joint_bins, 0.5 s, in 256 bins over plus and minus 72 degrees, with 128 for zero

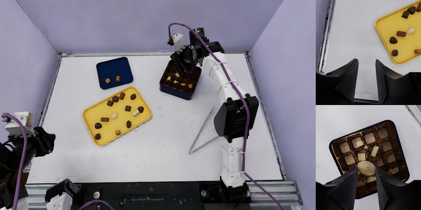R joints 12 133 130 -51 -20 -30, 544 -148 144, 47 45 -76, 73 -68 5, 32. L joints 28 33 45 -47 20 14, 197 358 211, 84 8 -54, 9 -100 0, 30. Camera 25 -43 803, 44 1 -90, -1 -100 -1

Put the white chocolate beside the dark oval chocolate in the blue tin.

125 139 136 126 132 131 77 128 128 128 128 128 128 91
